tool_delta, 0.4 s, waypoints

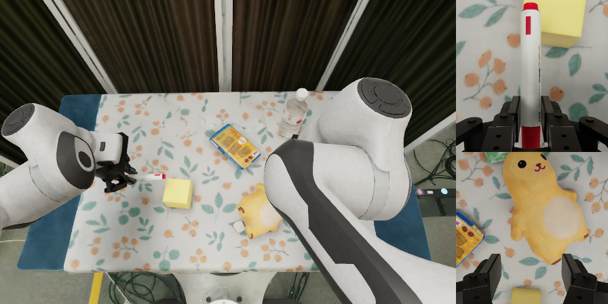R 122 620 195, -19 98 -1, 0 -1 -100, 50. L -277 737 240, 26 96 0, 2 -1 -100, 17. Camera 868, -2 92 39, 100 2 0

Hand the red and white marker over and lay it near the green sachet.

R433452562501483499499 L655495522500499501484
